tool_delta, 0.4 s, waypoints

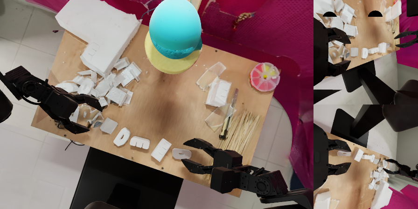R 98 651 -136, -64 76 8, 13 0 99, 48. L -223 674 -26, 42 84 -34, -53 -8 -84, 73. Camera 749, 0 100 4, 100 0 0

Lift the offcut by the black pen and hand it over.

R500500500500500500499 L501500565500500500499
